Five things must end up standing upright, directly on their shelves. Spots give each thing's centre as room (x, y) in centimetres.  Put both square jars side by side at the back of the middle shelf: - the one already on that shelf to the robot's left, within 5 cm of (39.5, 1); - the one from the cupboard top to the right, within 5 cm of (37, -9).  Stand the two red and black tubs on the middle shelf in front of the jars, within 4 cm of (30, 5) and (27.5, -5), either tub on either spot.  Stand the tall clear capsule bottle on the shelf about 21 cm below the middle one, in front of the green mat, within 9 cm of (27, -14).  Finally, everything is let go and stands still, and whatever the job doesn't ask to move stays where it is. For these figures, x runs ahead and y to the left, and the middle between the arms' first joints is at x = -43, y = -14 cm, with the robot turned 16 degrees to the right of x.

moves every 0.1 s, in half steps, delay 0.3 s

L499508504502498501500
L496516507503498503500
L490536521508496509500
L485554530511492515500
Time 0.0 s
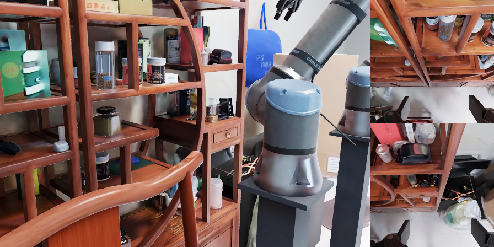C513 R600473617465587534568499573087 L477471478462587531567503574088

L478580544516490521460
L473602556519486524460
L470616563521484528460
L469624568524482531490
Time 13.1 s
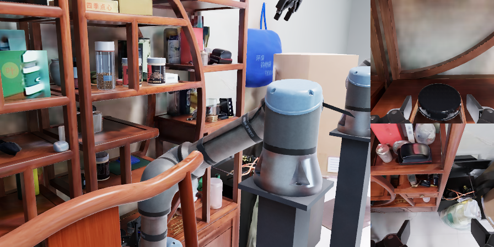C513 R600473617465587534568499573087 L430680544427522565567500574083

L495500506
L497500503
hold
hold
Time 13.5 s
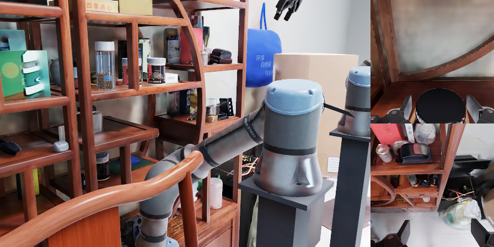C513 R600473617465587534568499573087 L427681547427521565566500575083

hold
L500500500500500500460
L500500500500500500460
L500498500500500500460
hold
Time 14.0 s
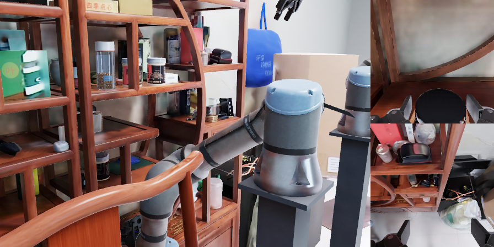C513 R600473617465587534568499573087 L427681547427521565566500575083

L500492500500500500460
L500486500500500500460
L499480502500500500460
L499474502500500500460
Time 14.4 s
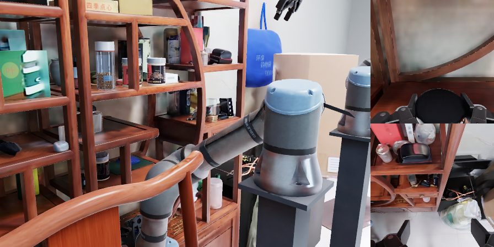C513 R600473617465587534568499573087 L427681547427521565566500575067

L496476502
L496480502
L496486502
L496490502
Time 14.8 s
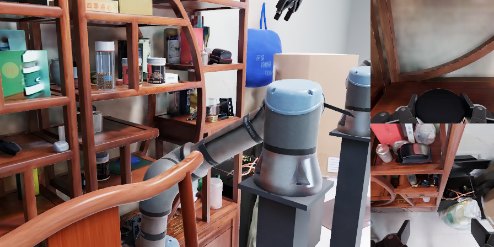C513 R600473617465587534568499573087 L428680547427521565566500575067

L496492502
L497492500
L497494500
L497494500
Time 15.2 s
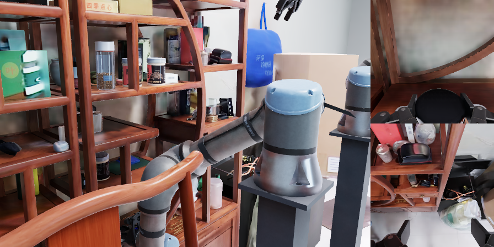C513 R600473617465587534568499573087 L428679547427522565566500575067

L496494502
L496494502
L496494502
L496494502
L497494500
L497494500
L497494500
L499494502
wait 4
L498492496
L498482490
L499458476500498500490
L498436462500496500490
L514416446500494500490
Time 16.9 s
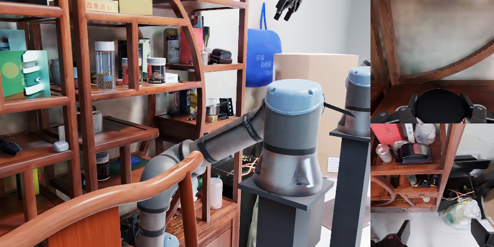C513 R600473617465587534568499573087 L427678547427521565566500575067

L529402435500492500490
L563394423500488500490
L595390413500486500490
L626390408500480500490
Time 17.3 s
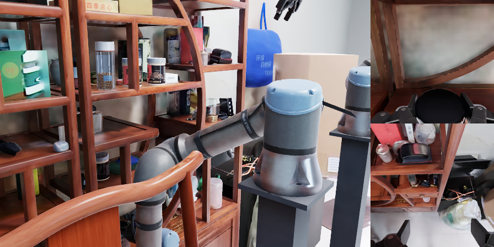C513 R600473617465587534568499573087 L428671543426521564565500576067

L647390404500478500490
L656384409500476500490
L656378415500476500490
L639364429500478500490
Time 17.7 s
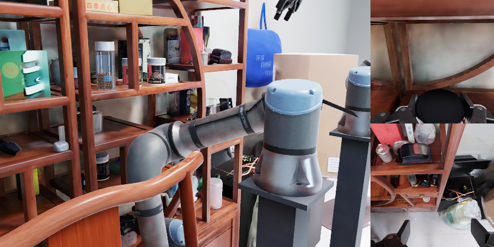C513 R600473617465587534568499573087 L438658534422521559561500579067

L620352442500480500490
L596330461500484500490
L578312477500488500490
L557298491500490500490
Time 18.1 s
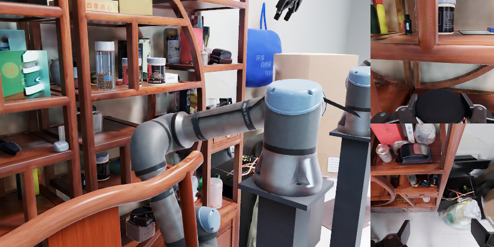C513 R600473617465587534568499573087 L454646524418521552554500584067

L546288502500492500490
L538282508500492500490
L532280512500492500490
L530278515500492500490
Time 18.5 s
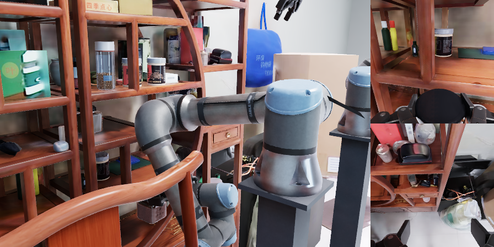C513 R600473617465587534568499573087 L466622520414521547548500588067

L528278516500494500490
L524278518
L523280519
L516290521
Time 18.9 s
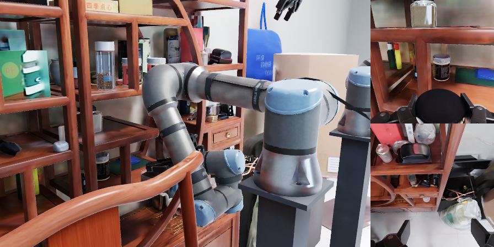C513 R600473617465587534568499573087 L469595522413521544545500589067

L510302522
L496330526498506499490
L484354528498512499490
L463392534498518499490
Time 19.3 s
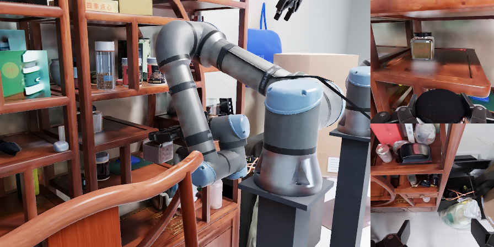C513 R600473617465587534568499573087 L472569525412520543544500590067

L445422540500524500490
L424460549500526500490
L409490554500528500490
L405506556500520500490
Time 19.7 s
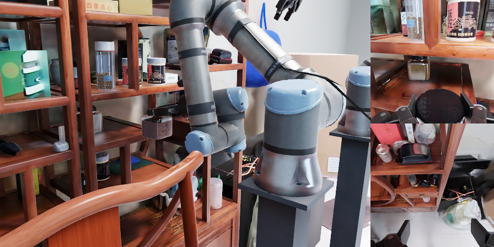C513 R600473617465587534568499573087 L470550528414521546547500588067

L405514556500512500490
L416514549500504500490
L426516544498498499490
L443518536
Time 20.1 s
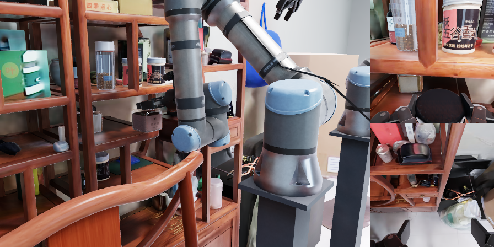C513 R600473617465587534568499573087 L460547534419521555556500583067

L455520528498494499490
L473522519
L484524510
L493520505
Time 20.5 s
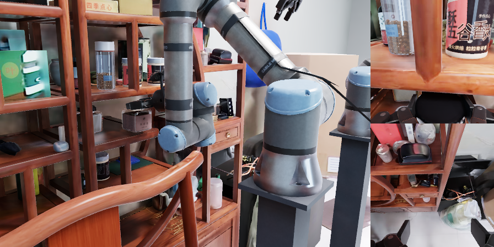C513 R600473617465587534568499573087 L451548540419521555557500582067

L496514502
L499510502
L500506500
L500504500
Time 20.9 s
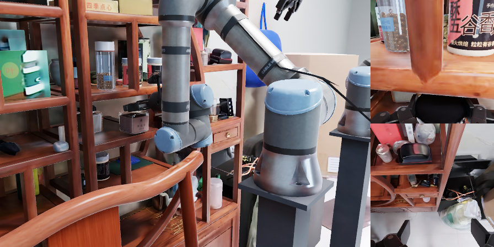C513 R600473617465587534568499573087 L449551541419521554555500583067

L500504500
L500504500
L500504500
L500504500
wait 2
L500500500500502500517
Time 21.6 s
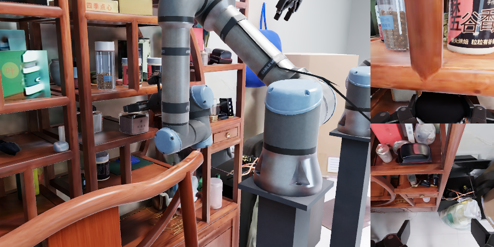C513 R600473617465587534568499573087 L449551542418521554555500583067

L500500500500502500517
L500500500500502500517
L498500499500500500517
L498500499500500500517
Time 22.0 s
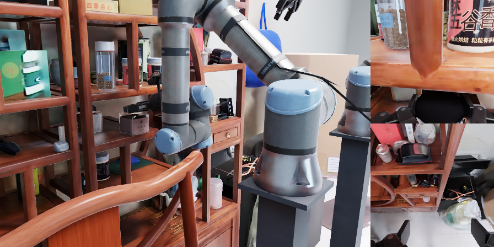C513 R600473617465587534568499573087 L449552541419521554555500583067

L498500499500500500506
hold
hold
hold
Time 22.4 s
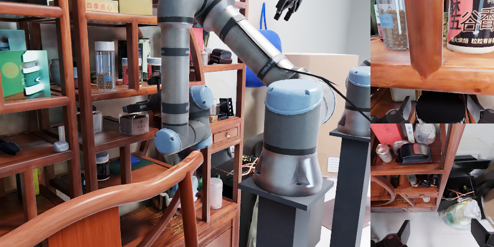C513 R600473617465587534568499573087 L449551542419521554556500583084

hold
L508502494
L516502490
L530502481
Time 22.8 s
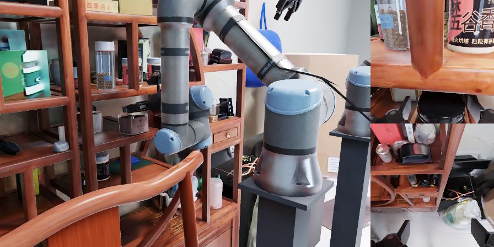C513 R600473617465587534568499573087 L449551541419521555556500583085

L539500476
L546500471
L550500466
L548502468500500500462
L546502471500500500462
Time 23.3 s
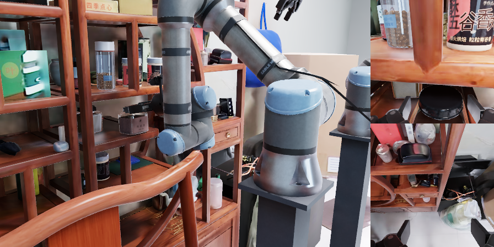C513 R600473617465587534568499573087 L451552540419521555556500583085

L538490477502500501462
L531480482502498504490
L529474485505496507468
L529470488507494511485
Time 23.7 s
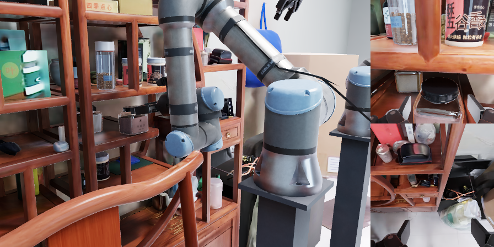C513 R600473617465587534568499573087 L457552536419521555556500583081

L534488484510494516500
L538510480513494519500
L535542475514498520500
L529564472516502521500
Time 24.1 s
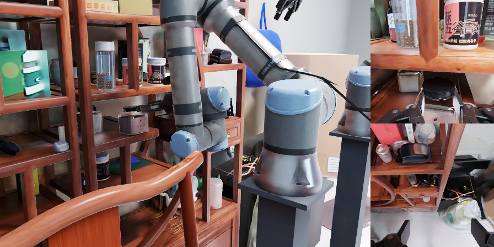C513 R600473617465587534568499573087 L461549534418518554555500584047

L515576473513508519500
L504582474510514516500
L498570480508514512500
L496556483505512510500
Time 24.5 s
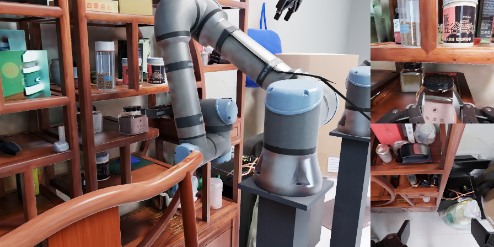C513 R600473617465587534568499573087 L465553531416508554554500584047

L498536490503508505500
L498522493502506504500
L500512497
L498506499
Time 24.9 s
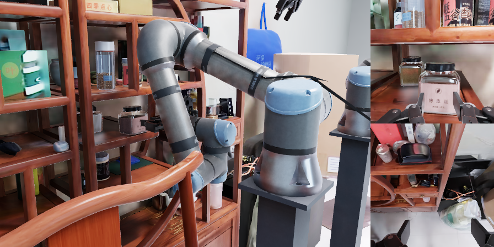C513 R600473617465587534568499573087 L465561529419502558558500581047

hold
hold
hold
hold
